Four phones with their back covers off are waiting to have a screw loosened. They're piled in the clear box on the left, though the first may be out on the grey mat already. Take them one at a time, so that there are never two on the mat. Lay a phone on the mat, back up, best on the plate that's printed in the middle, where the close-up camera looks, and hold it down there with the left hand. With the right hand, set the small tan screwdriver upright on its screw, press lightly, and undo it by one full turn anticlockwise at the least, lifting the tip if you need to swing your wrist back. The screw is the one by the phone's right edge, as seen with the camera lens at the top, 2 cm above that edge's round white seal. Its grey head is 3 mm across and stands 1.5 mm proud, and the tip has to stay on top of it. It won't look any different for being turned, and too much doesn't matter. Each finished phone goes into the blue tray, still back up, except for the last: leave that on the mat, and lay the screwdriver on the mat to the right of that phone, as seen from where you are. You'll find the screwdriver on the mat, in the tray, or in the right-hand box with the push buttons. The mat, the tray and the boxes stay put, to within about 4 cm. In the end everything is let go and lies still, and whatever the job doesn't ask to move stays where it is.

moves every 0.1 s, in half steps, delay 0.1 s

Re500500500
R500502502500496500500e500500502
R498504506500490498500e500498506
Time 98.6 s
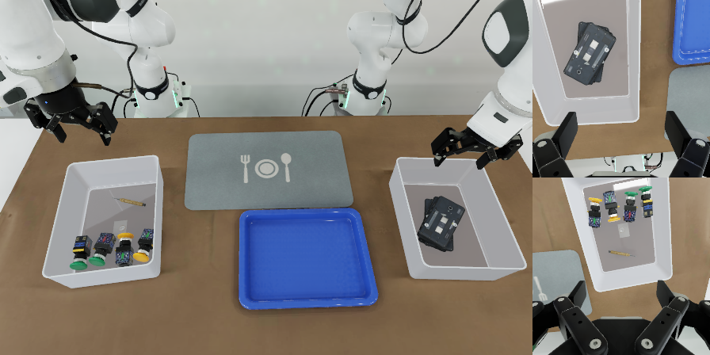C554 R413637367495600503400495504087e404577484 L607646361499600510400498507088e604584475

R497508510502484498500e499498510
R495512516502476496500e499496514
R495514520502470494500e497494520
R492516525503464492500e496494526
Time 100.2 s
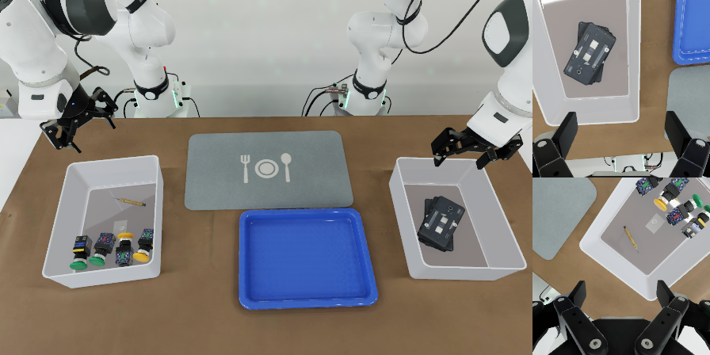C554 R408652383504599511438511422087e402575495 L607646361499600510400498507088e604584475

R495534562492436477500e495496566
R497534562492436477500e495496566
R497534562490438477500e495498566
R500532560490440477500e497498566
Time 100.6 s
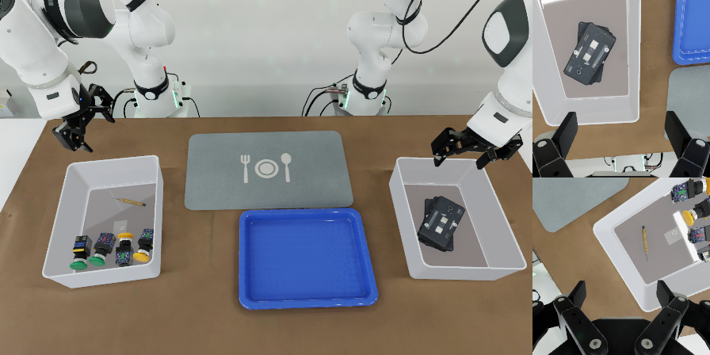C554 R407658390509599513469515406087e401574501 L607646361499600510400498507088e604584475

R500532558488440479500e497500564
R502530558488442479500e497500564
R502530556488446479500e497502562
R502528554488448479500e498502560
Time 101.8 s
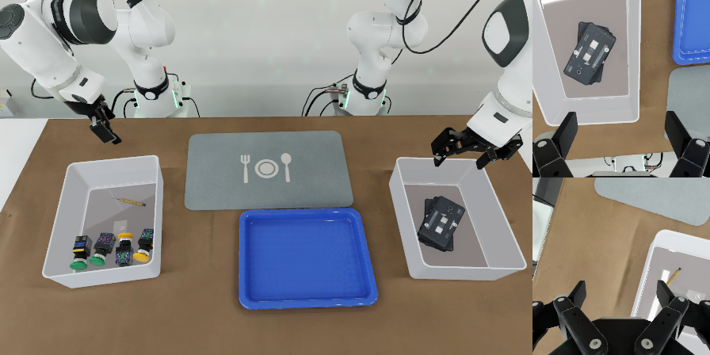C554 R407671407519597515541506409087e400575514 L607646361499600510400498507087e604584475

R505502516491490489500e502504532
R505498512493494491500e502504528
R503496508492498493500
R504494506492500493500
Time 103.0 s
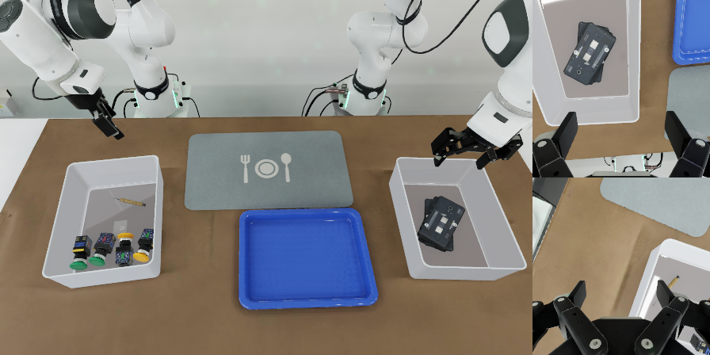C554 R407671410523597511545499411087e400575519 L607646361499600510400498507087e604584475

R500504496
R500504496
R500502496
R500502496
R500502496
R500502496
R500502496
R500502496
R500502496
R500500496
R500500496
R500498496
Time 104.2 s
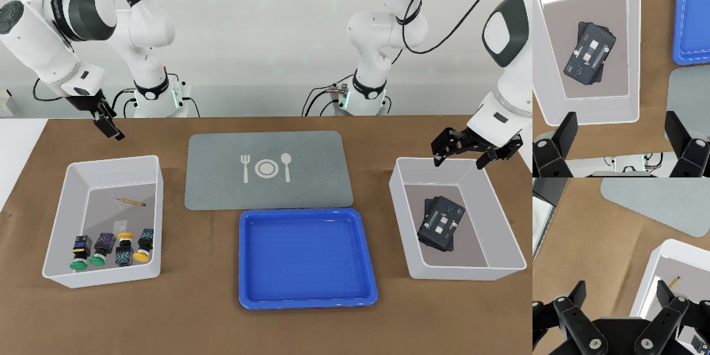C554 R407672410523597512545500411087e400575518 L607646361499600510400498507087e604584475

R498496496
R498496498
hold
hold
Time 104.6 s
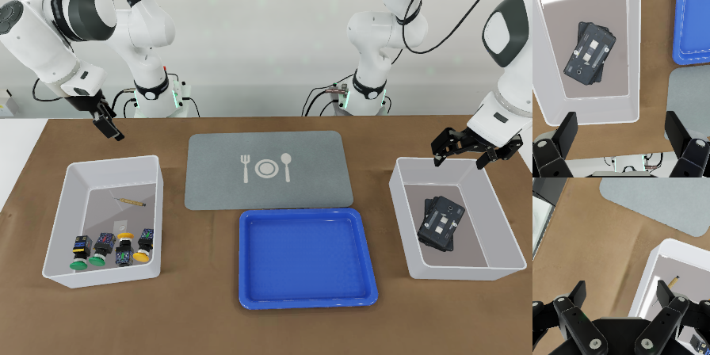C554 R407672409523597511545500411087e400575518 L607646361499600510400498507087e604584475

hold
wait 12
R504504474502514506460
R506508448505530512460
R509514406508554523460
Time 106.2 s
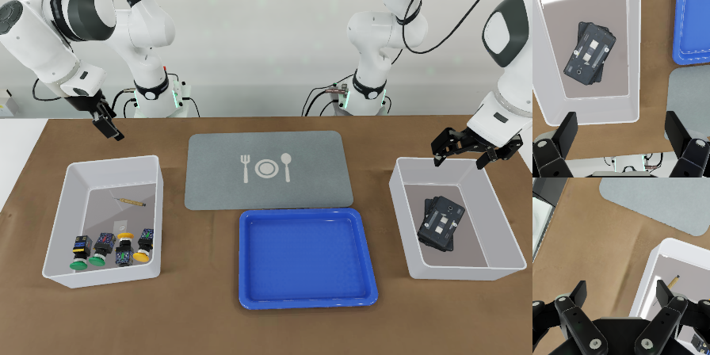C554 R407671408523597512541502409068e401575515 L607646361499600510400498507087e604584475

R511522372512570531461
R511530350513580537478
R508534342515582539485
R503556358513570535500
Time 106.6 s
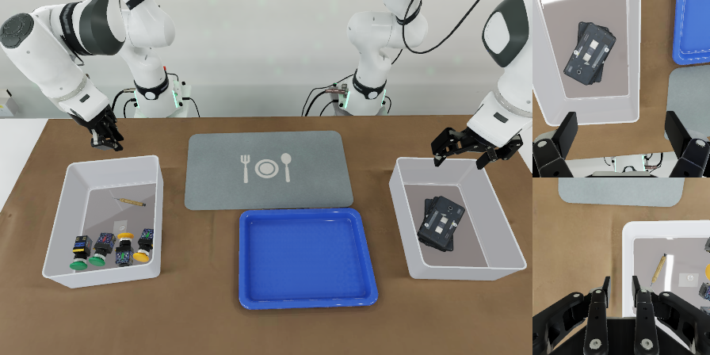C554 R411674392513598512503511401030e402575501 L607646361499600510400498507087e604584475

R499576378510558529500
R494604417505536520500
R492620449501520514500
R490622473497508510500
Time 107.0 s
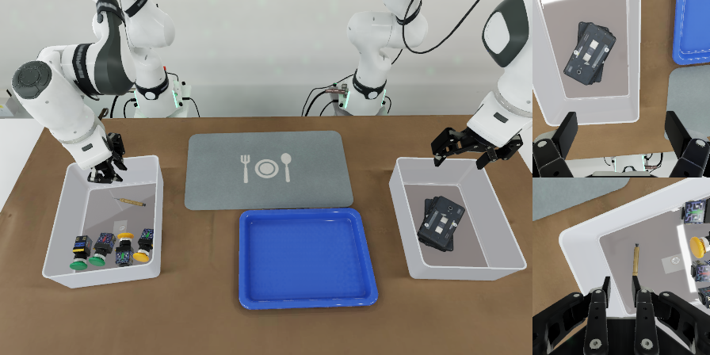C554 R412688379507599516478517404030e402578481 L607646361499600510400498507087e604584475

R491618487495502510500
R492596495495500510500
R494576500495500510500
R496552500493500508500
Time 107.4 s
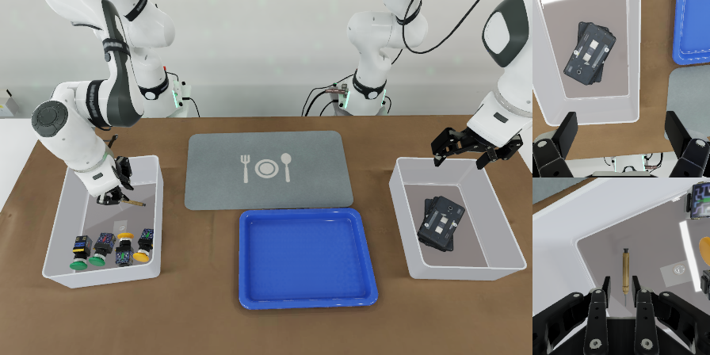C554 R411704377507598517477518404030e402581473 L607646361499600510400498507087e604584475

R498536498493500508500
R498520498493500508500
R498510498493500508500
R498504498493498508500
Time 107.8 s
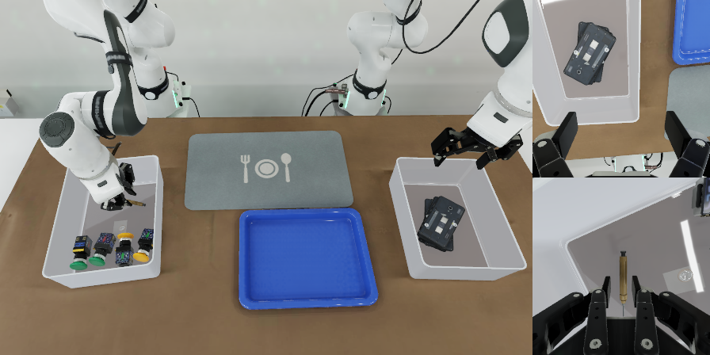C554 R411708377507598516476518404030e402582470 L607646361499600510400498507087e604584475

R498502498493498508500
R498502500493498508500
R498502500493498508500
R498502502496500506500
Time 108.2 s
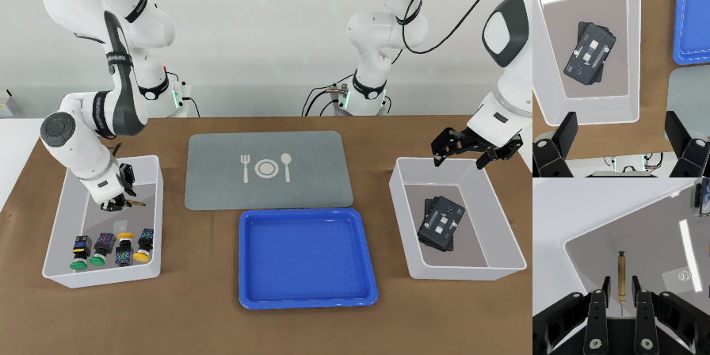C554 R411709377506599515476516404030e402582470 L607646361499600510400498507087e604584475

hold
R500496504
R500492504
R500492504
